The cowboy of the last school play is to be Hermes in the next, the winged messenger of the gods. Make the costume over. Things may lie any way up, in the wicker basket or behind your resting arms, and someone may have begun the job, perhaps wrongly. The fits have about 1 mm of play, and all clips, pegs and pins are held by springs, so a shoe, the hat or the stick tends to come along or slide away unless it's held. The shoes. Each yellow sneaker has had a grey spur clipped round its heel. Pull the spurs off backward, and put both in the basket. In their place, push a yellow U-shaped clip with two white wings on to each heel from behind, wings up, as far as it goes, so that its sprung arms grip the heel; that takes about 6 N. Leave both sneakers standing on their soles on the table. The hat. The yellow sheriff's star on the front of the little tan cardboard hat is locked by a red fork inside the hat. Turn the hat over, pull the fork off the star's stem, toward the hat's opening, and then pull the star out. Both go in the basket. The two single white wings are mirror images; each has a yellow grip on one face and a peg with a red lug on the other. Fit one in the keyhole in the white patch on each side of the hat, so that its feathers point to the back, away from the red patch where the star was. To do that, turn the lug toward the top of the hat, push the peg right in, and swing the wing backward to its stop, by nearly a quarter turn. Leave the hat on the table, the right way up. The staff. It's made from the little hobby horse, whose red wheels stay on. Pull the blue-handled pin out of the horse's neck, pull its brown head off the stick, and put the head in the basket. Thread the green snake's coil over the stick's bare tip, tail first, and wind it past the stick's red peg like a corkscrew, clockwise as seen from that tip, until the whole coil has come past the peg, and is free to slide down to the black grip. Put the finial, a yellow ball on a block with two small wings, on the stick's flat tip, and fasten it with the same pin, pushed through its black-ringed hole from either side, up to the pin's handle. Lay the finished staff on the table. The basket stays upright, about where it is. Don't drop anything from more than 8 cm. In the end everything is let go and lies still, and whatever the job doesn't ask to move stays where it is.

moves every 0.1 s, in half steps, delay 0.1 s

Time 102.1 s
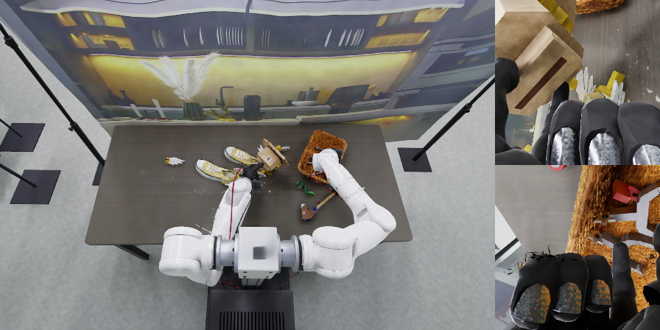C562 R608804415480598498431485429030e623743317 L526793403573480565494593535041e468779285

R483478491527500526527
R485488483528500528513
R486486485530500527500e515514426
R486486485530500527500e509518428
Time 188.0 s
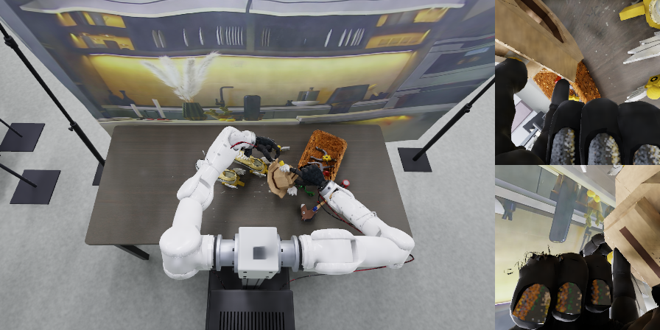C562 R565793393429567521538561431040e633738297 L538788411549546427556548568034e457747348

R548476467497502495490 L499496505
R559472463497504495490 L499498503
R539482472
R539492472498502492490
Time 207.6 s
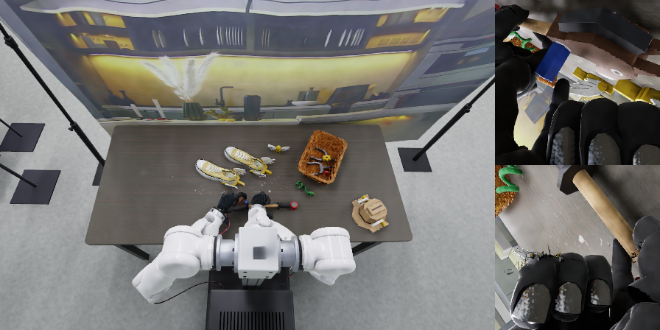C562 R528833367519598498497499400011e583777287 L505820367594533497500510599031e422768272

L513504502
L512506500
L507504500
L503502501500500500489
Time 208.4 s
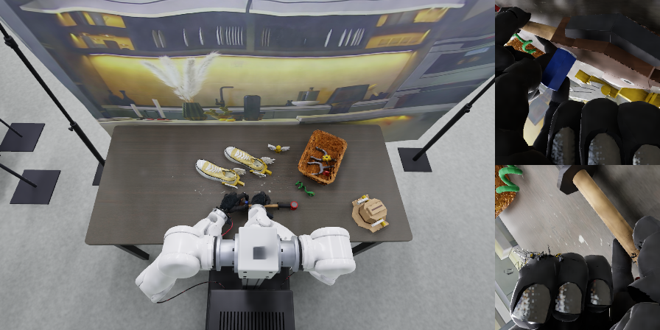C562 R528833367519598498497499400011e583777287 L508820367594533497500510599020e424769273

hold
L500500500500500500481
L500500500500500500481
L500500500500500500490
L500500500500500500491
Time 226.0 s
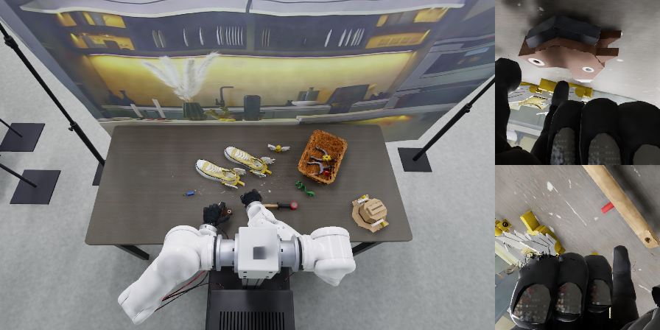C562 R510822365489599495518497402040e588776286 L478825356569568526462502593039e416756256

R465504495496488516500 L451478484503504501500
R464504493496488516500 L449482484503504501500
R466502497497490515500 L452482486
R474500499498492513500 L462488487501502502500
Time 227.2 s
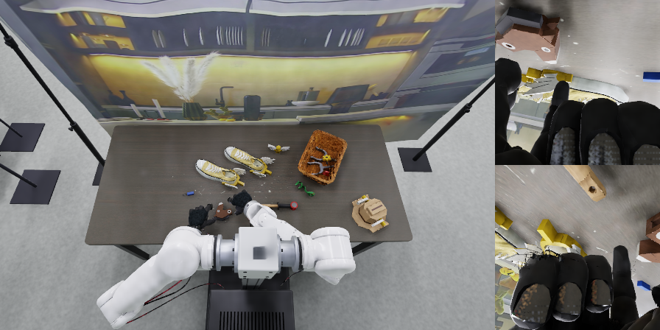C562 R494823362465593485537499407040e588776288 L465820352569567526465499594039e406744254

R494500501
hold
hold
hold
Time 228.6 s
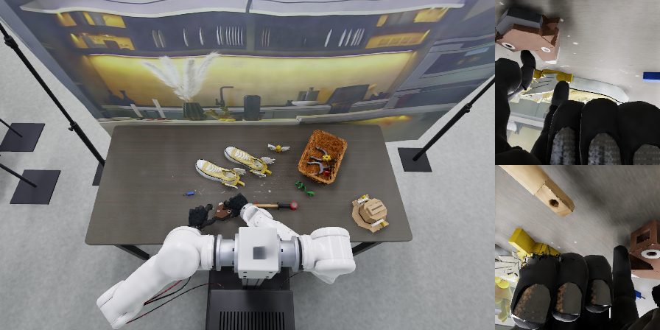C562 R489832361463591483539499408040e584777288 L465820352569567526465500594039e406744254

R496510498
R494504497502500499490
R490500494502500499490
R484498493
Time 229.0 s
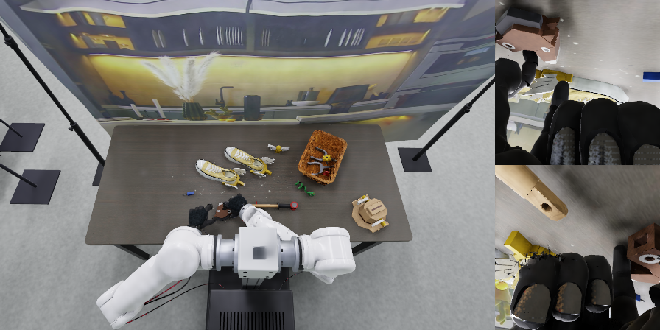C562 R488833361463592483539499408035e583778288 L465820352569567526465500594039e406744254

R486500492
R493500495500500500469
R498502497500500500469
R501502497499500498479
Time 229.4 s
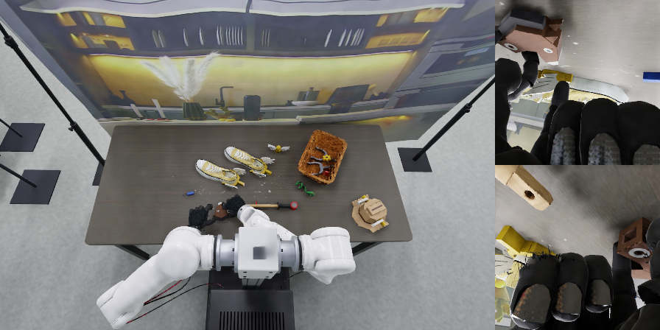C562 R486833360463591483539499408024e581778288 L465820352569567526465500594039e406744254

R501502497499500498479
R501502497500500500479
hold
hold
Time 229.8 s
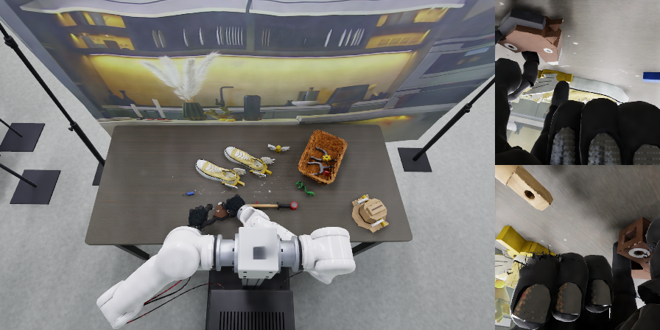C562 R486833360463591483539499408024e582778288 L465820352569567526465500594039e406744254

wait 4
R503472501
R505442501
R500436507
R516442516
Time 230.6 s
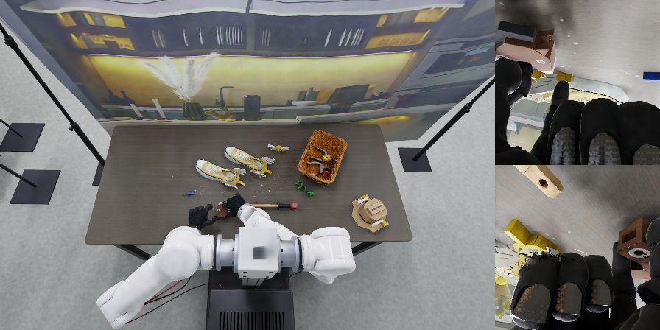C562 R486827360464592482539498408024e583777288 L465820352569567526465500594039e406744254

R534444522502500499490
R543436530
R524456521
R530462524504502500490
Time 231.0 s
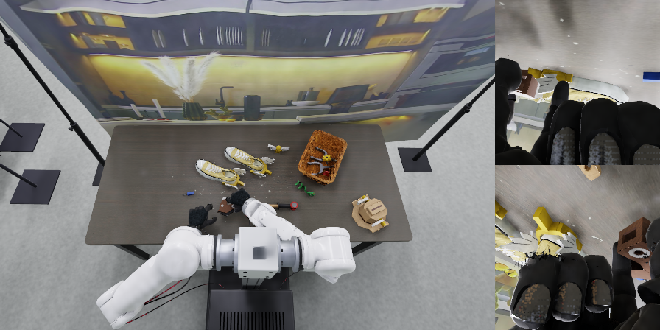C562 R492817362465592483539498408024e588776289 L465820352569567526465500594039e406744254

R543460526
R554450536503502498490
R537464527
R538470529 L524486505497504502500
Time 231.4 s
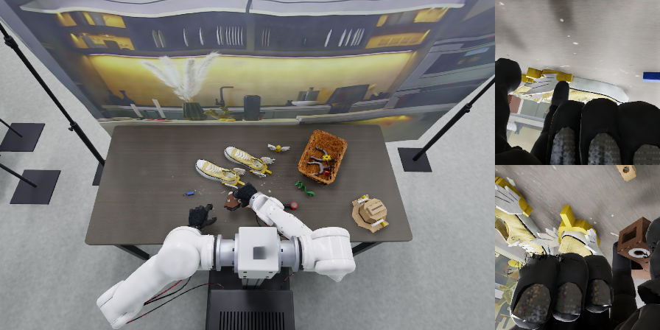C562 R501810367466593484539498408024e593775290 L465820352569567526465500594039e406744254

R550470531502500499490 L547472509491506505500
R565466540 L560460516491508505500
R542474529 L542472512495506503500
R542478529503502498490 L542472512495506503500
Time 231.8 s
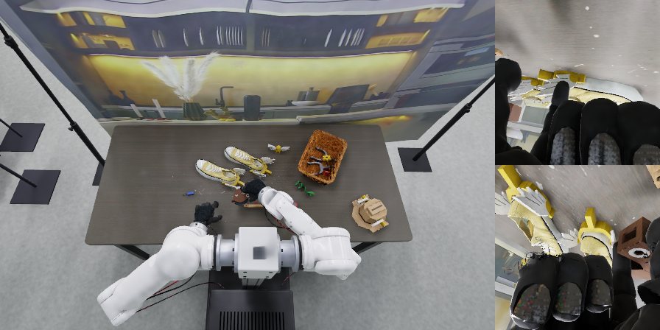C562 R510806372467593484539498408024e599772292 L473815353568571519469504595039e405746257

R552476530 L551470512490508506500
R565472540502502496490 L561460517491508505500
R543478530 L543470514497506502500
R543480530503502498490 L545472513495506503500
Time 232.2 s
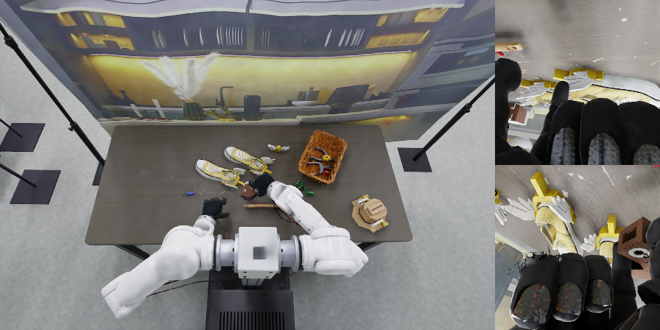C562 R520803377469594484538497408024e604769293 L482810356565575511473509596039e406750262

R555480530 L552472514490506506500
R567476539505502497490 L564460518493508504500
R545482529 L545472513497506502500
R544482528 L548478514495506503500
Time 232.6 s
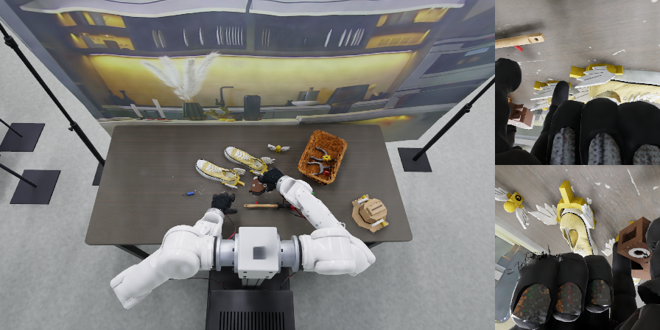C562 R531800382470594485538498407024e609766294 L491805358563578503477515596039e409756269

R553482531502500499490 L557484515490506506500
R569480543504502495490 L570474521490508503500
R545484529 L549482516494506501500
R545484529 L547492517495506503500
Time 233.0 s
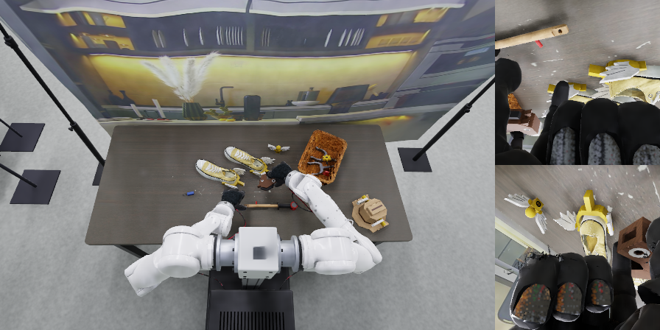C562 R541797387472595486538498407024e614762295 L502802360560580494481521596039e416765279

R553484531502502499490 L556502516491508508500
R570480540505504497490 L569498520490510506500
R546484527 L548496514493506504500
R547486528 L548504514493506504500
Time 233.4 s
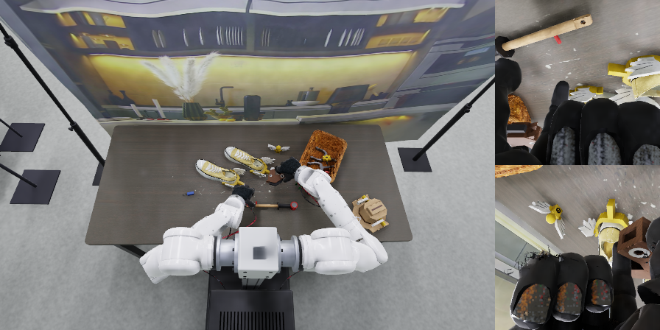C562 R551795392473595488537498407024e618759295 L512802363556582485485527595039e425771289

R553486531502500499490 L557516515490508506500e562524542
R570482540502502496490 L567518519490508506500e571522546
R547486528 L545512513493506504500
R545486529503502498490 L541518511493506504500
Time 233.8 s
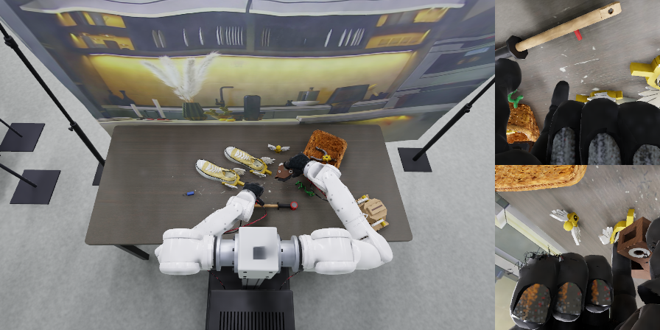C562 R562793398475596488537498407024e621756297 L523804365552582477488533594039e436775298

R553486531 L551528512490506506500
R569484538503502498490 L561532513490508506500
R547488528 L541520511494506506500
R544490528502502499490 L540524509494506506500
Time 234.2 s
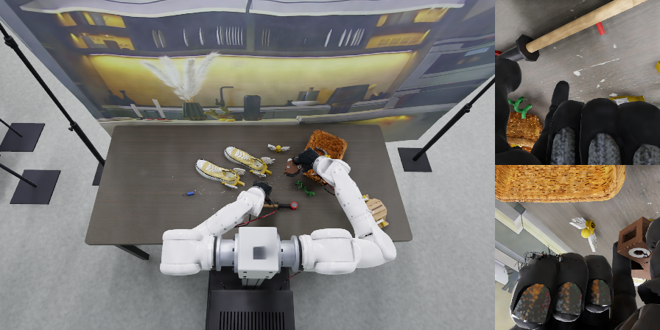C562 R573792403476596489536498407024e623753299 L532809367548583470491539592039e446776304

R553490531502502499490 L551530512491508505500
R569488538502502496490 L559534514488508507500
R546488527 L539522512493504504500
R547494528 L539524512493506504500
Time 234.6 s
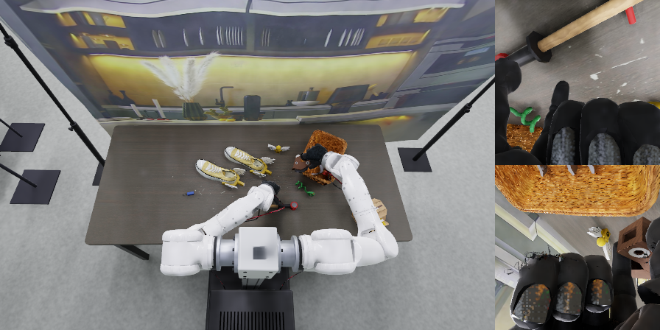C562 R583791408478597489536498407024e624751301 L542815370543582462493544589039e455776310

R554498533503502498490 L549532513490508506500
R569500538 L559534514491508508500
R542498524 L538522510494506506500
R542510524 L515510503
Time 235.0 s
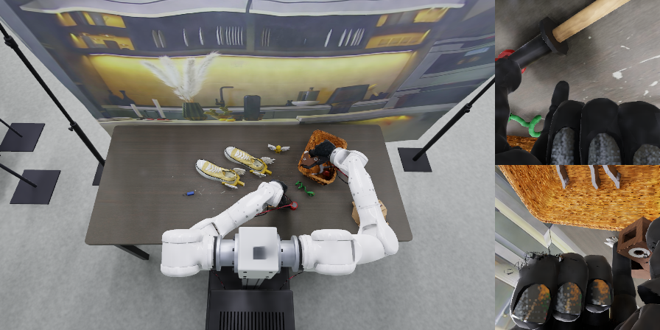C562 R594792414479597490535498406024e624749304 L551821372538581455496550587039e465774315

R548522527503500498490 L502502503
R559528533e502486527
R534516522e505484520
R528530516
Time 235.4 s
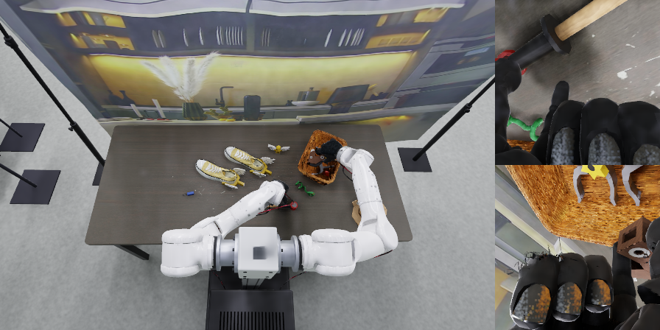C562 R603796418480598492535499406024e624748308 L552822372537581454496551586039e466773316

R526548517502500499490
R528556516
R515558510
R504564507
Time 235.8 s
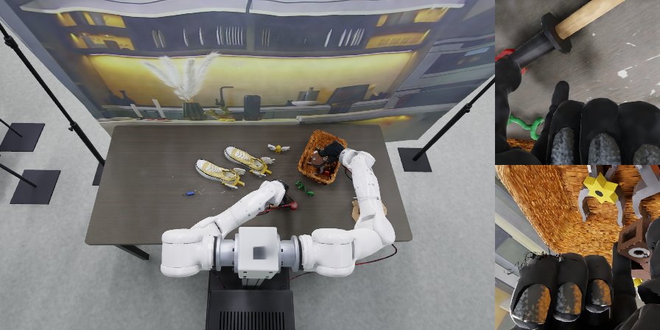C562 R609806421481598492535499406024e622748312 L552822372537581454496550586039e467773316

R498558504
R497552502
R498552504
R497534502500500500522
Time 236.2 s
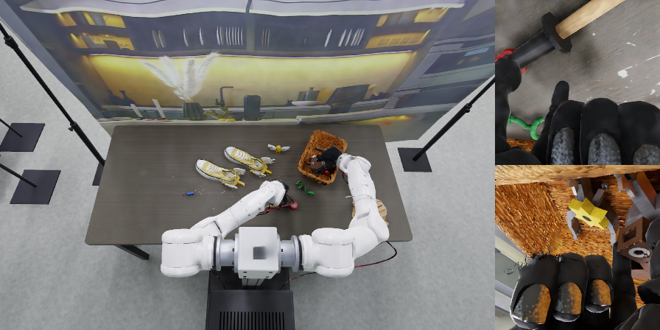C562 R610819421481598492535499406024e619751315 L552822372537581454496550586040e467773316

R498508504500500500522
R499494505502500499516
R498496504
R496496505
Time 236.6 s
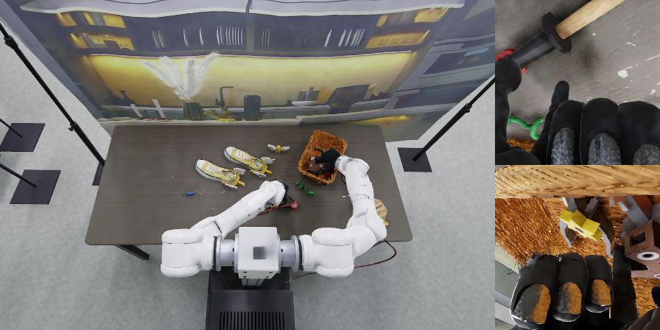C562 R609822421482598492534499406040e618751316 L552822372537581454496550586040e467773316

R498496504
R498496504
R505498504
R511500507
R515504505
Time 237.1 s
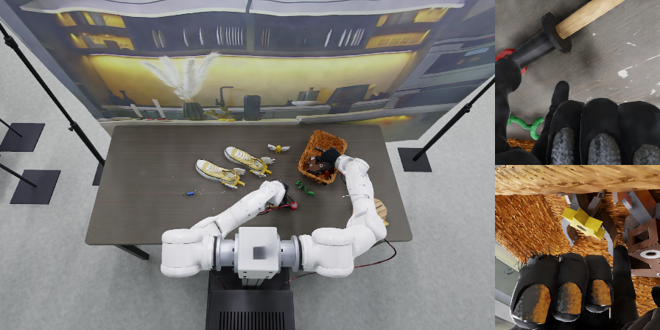C562 R610821422482598493534499406040e618751316 L552822372537581454496550586040e467773316

R512504505
R506472503
R501442502
R500422504e531472482
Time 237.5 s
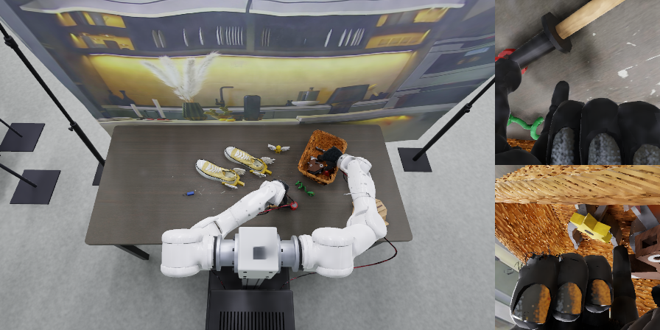C562 R612818423482598492534498406040e618750317 L552822372537581454496550586040e467773316

R500446500e525476488
R500450496500500500500
R495438491500504504500
R498424492502504503500
